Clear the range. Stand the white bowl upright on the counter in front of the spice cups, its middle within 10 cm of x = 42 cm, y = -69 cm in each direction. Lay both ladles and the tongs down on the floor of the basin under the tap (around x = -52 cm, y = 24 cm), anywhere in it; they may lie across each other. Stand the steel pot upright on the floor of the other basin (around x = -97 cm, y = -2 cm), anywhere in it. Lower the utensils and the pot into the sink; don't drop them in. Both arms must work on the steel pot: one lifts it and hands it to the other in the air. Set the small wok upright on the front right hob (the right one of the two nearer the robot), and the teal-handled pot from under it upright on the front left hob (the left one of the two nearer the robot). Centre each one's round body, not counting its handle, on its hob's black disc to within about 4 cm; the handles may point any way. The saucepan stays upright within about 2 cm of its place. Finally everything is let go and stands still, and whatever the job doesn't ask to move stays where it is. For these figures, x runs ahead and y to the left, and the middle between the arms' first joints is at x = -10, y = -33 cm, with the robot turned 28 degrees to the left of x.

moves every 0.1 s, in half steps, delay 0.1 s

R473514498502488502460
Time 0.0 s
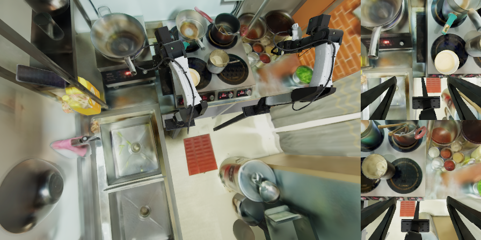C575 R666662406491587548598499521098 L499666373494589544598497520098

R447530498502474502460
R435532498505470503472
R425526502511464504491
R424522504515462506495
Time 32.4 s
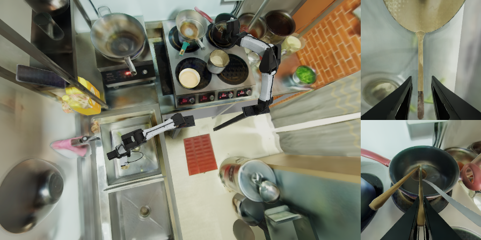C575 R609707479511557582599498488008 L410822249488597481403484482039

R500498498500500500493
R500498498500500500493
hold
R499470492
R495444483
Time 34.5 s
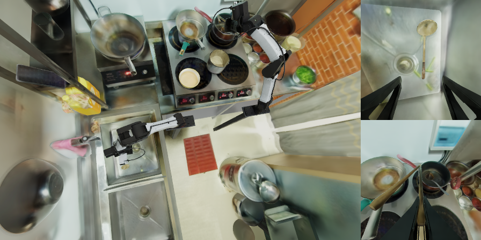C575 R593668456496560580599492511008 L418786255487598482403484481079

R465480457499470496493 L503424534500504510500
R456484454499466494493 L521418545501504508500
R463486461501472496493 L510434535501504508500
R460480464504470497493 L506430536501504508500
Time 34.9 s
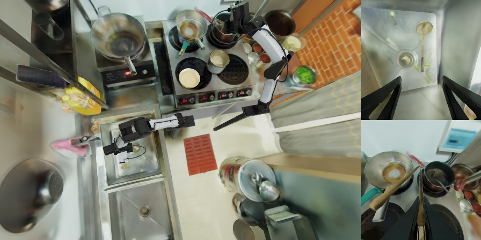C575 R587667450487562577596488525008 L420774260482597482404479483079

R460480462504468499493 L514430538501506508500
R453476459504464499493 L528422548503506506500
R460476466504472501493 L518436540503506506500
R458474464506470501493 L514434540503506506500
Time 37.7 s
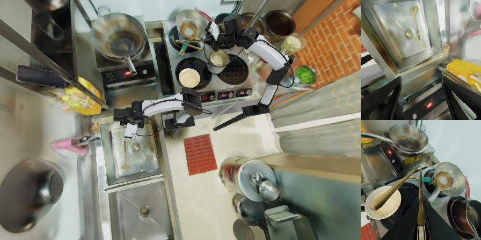C575 R552666414435562544536473590008 L447709298464593494407464507079

R447486460509466507493 L541458554504516501500
R442488454511462508493 L547450565505522503500
R450492463509470507493 L536456551505516503500
R448500464509468507493 L538462551507518503500
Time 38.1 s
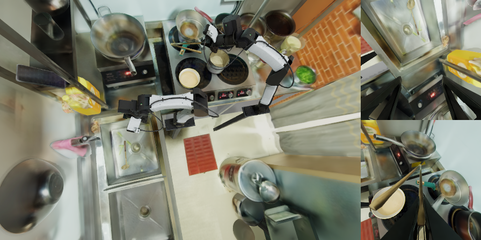C575 R547663408428559537522469593008 L453701307461592499409462516079

R445506462509468505493 L544470558506522501500
R439504459509464507493 L554468570506528501500
R448502464507470507493 L543472554504522501500
R447502462507466507493 L543478554506522501500
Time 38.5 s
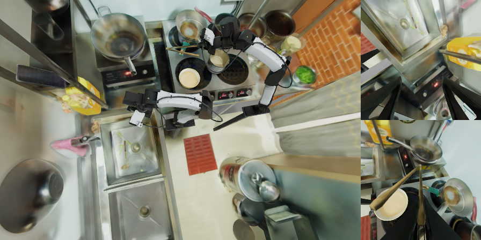C575 R541665403424558529510466594008 L459696316460592506412460527079

R445502458509464509493 L546482560506526501500
R442504456511462508493 L551484569507532503500
R437512447511458508493 L556488572507534503500
R435516446513454508493 L560496570506536501500
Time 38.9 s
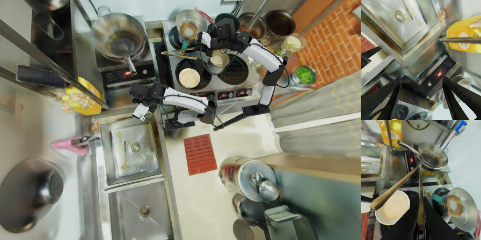C575 R536665398420556521497462593008 L466693325460590514419457539079

R440514451511458508493 L552506561506530499500
R442520451512458510493 L556512560504532497500
R444524450514456510493 L557514564504532497500
R448524454512458510493 L552512561504530497500
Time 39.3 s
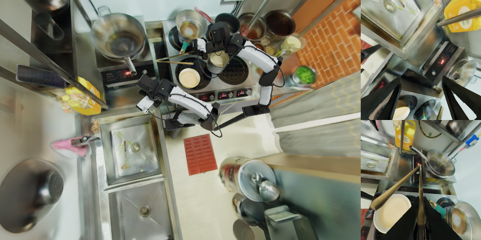C575 R530668393417554511484458589008 L473692335462590523427456552079

R448540452514458510493 L552512559504530499500
R448548452514456512493 L552512559504530499500
R452546455512458512493 L547512555504528499500
R454564455512458510493 L546510560504528501500
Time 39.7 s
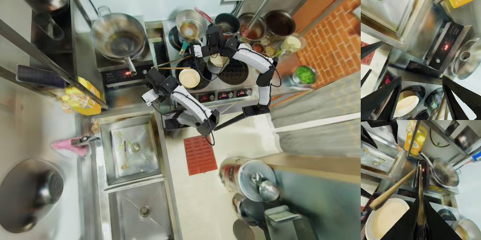C575 R524673388414550498469450581008 L483693346469590532439456566079

R457576458511458508493 L542508560507528503500
R461578458511460508493 L540508559507528503500
R468560465507468507493 L522510539505516503500
R475550468505472507493 L518510536502514502500
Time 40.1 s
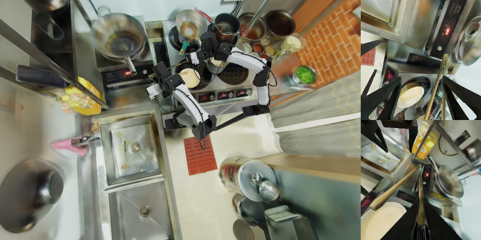C575 R519682384414549488459445572008 L491693354475589539451454574079

R477540469506474509493 L517512534502512502500
R479542469505474507493 L517512534503514504500
R481548471503476506493 L515510530505512503500
R483550470501478504493 L510508525505510503500
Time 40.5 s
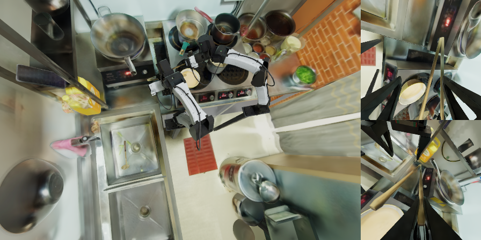C575 R518684383413547484456440567008 L494694358478589541456454577079

R485546472500480502493 L509508521502508502500
R486542474500482502493 L509510521502508502500
R486542474500482502493 L512510522502508502500
R486540474498482502493 L512510522504508501500
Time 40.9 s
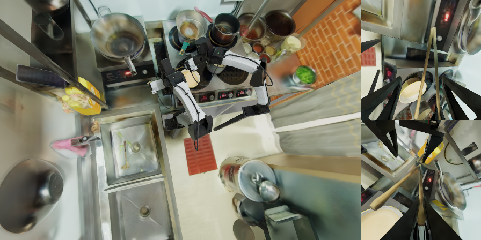C575 R516689382414546480452438563008 L496694360480588543460453578079

R488534476498484502493 L509510519502506502500
R491528479496486503493 L504510514
R493520481496488503493 L502508510
R493518481496490503493 L499508508
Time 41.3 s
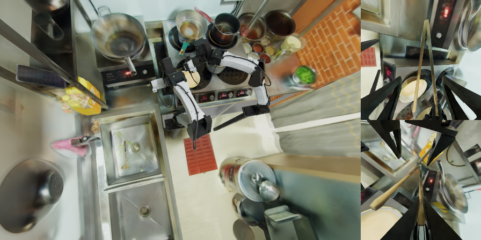C575 R516691381414546478451438561008 L497694362481588543461453579079

R493518483496490501493 L499506506
R493520483496492501493 L499506506
R496520485496492501493 L499504504
R496514488
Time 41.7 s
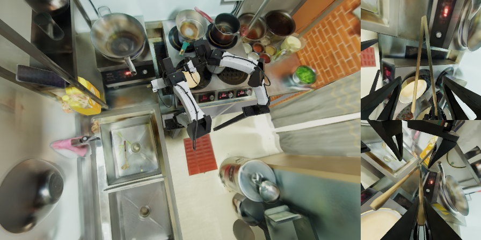C575 R515691380414545476450438560008 L497695363480588544462452579079

R499508492
R500506498
R502506500
R502506500
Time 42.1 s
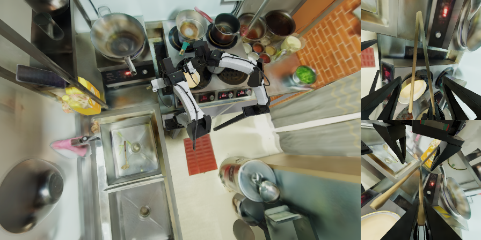C575 R515692379414544473449438560008 L497695363480587544462452579079

R502504502
hold
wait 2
L495520505
L492534511496498499500
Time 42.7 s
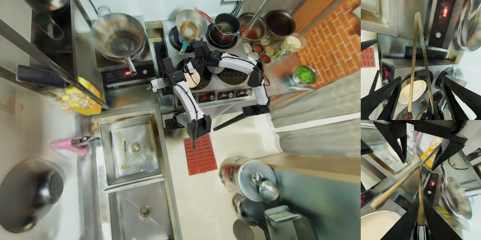C575 R515693379415545473449438560008 L497695363480588544462452579079

L488542516
L485532519498496498500
L486518516
L488512516
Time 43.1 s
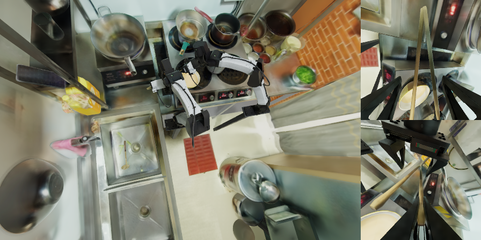C575 R515693379415545473449438560008 L496702364482590540461456581079

L490512514
L490514512
L490512512
L490512512
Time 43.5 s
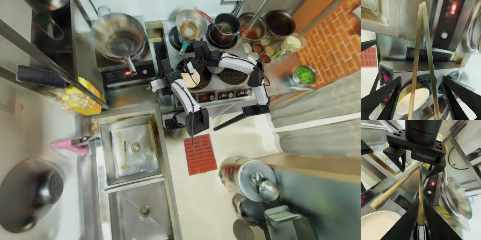C575 R515693378415545473449438560008 L495705366481590540461456581079

L490512512
L491508507
L493502505
L494498503
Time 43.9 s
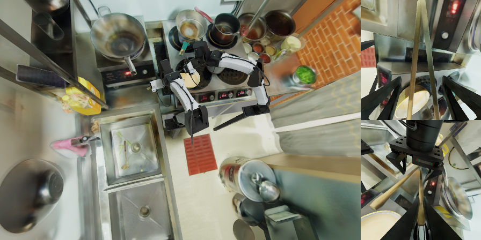C575 R515693378415545473449439560008 L494707367481589541461455580079

L494498503502498502460
L496498501502498500460
L496498501500498500460
L498498500500500500460
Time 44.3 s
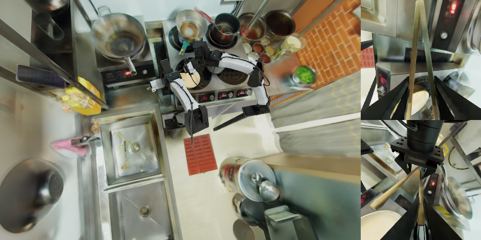C575 R515693378415545473449439560008 L494707368481589541461455580045

L498498500500500500460
L498500500500500500460
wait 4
R500498500500500500533
R500498500500500500533
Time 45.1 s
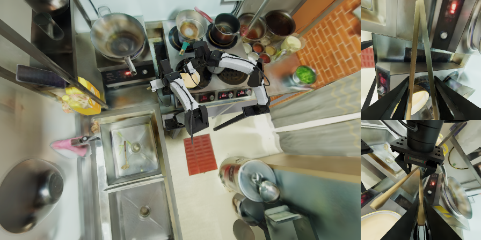C575 R515693379415545473449438560013 L494707368481589541461455580045

R500498500500500500523
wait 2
L502496500
R526490508
R551476516
R556472511
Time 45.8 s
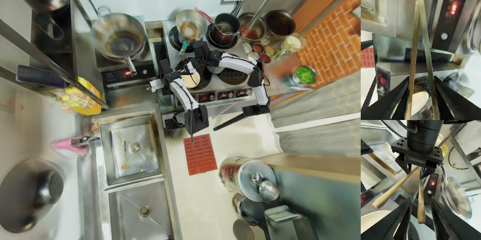C575 R516694379415546473448439560040 L494707368481589541460455580045

R572450517500502502500
R579438516499504504500
R576446508
R577462510494510503500 L488514478498490500490
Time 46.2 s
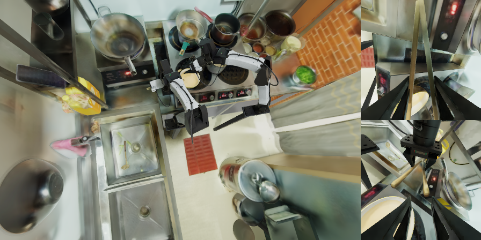C575 R526691382416548476449441562040 L494707368481589541460455580045

R577480512490518500500 L475530457496478499490
R579494514485522496500 L464544441491470497490
R571488527486528498500 L459554434489466498490
R567482538488532500500 L457554434490464500490
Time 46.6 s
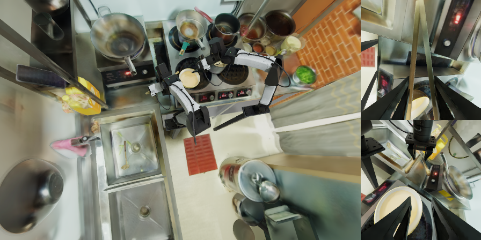C575 R538690384416550480452447569040 L490711362478590537452457577045

R563482541488534502500 L459550436490466502490
R561484543488536502500 L457548436490464502490
R562486545488536500500 L455550436490464502490
R559486543488534500500 L458550438490466502490
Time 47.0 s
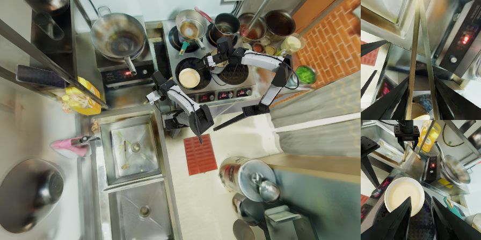C575 R548691389415552491462452579040 L484718351473592527438462569045

R560488545488536500500 L457552436490466500490
R561490543488536500500 L457552436490466500490
R561492541488534500500 L457554434489466498490
R561492543488536502500 L459554434489468498490
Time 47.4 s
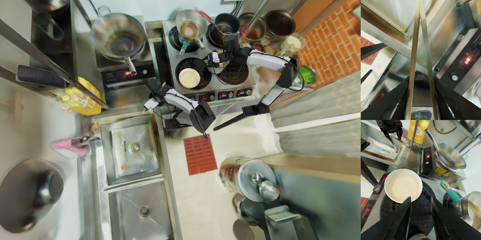C575 R557691396416554502475459588040 L478725341470594518425465557045

R562492545488536502500 L457554432488468498490
R561494543488536502500 L457554432488470498490
R560492545488536502500 L459554432488470498490
R560492545488536502500 L458552430488472498490
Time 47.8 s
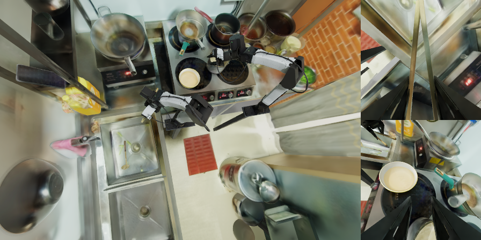C575 R566691403418556513490464593040 L471733330470595507415470543045

R559494543488536502500 L460552429488472498490
R561496543488536502500 L460552427489472498490
R563500541488536500500 L462554427489472496490
R563500543488536500500 L462554427489470496490
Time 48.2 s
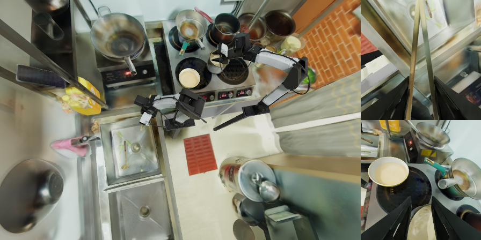C575 R574691410422558524506469595040 L465740320473596498408474528045

R561502541488536500500 L460552427489472494490
R561502539488536502500 L454546428489472496490
R561504537488536502500 L446540428488472500490
R546502525490526502500 L459528446490482502490
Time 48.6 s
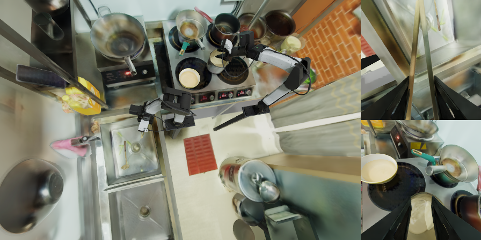C575 R582692418427560534522474594040 L459749309479597490403481513045

R545500527490526502500 L465532445489482498490
R547500529490528502500 L466536439491482495490
R555498538490534504500 L462546427489476492490
R545496529494528503500 L475536443491482493490
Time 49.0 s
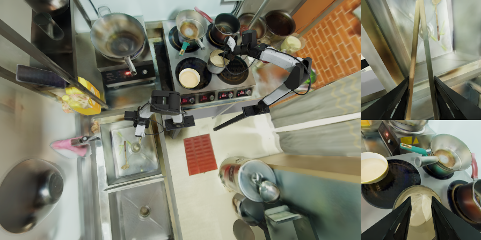C575 R590693424433562541536479591040 L452754299483597484402482500045

R543494530494528503500 L477536445491484493490
R543494532492528503500 L476540439491484491490
R551494539493532505500 L472550425490480487490
R542492534495528505500 L482542440492486489490
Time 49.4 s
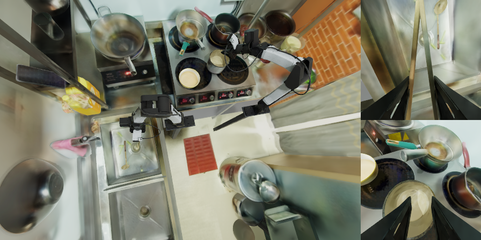C575 R595694428438564546546482587040 L447759291486597480402484493045

R540490536495528505500 L487540443492488489490
R538490538495530505500 L487544441492488487490
R546492547495534505500 L481554430491484483490
R538498538495528505500 L495544444493488483490
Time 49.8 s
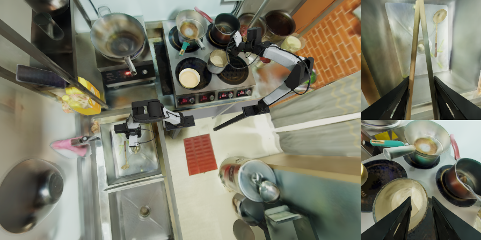C575 R601693433444564553558485580040 L439764282488597477402485485045

R539506540492528503500 L502544447495488481490
R539510542490530504500 L503546445495488479490
R547508551490534504500 L498558434494486477490
R539508540492526503500 L510550448497490478490
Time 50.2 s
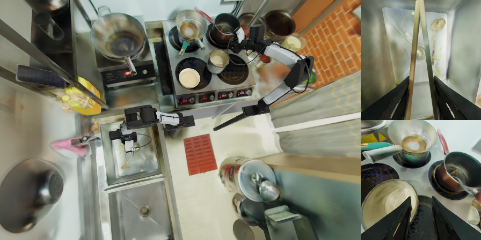C575 R606693440451565558568488572040 L433769273493596474403487478045

R539508540492528503500 L514548449497490478490
R541508542492530503500 L512550447496488476490
R547506551492534503500 L500560437496486476490
R539506540494528503500 L513550451497488478490
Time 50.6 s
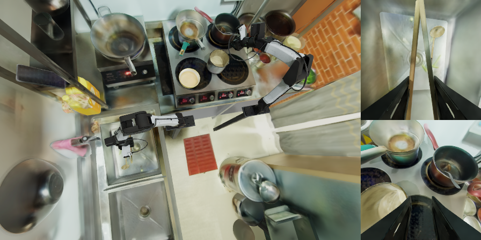C575 R611693446458567562577491563040 L427775264498596472404490472045

R544508548493532505500 L533536477499492478490
R545510552493532505500 L546524497501496480490
R546508560493534505500 L541522504501498482490
R537510541494526503500 L535522503499498484490
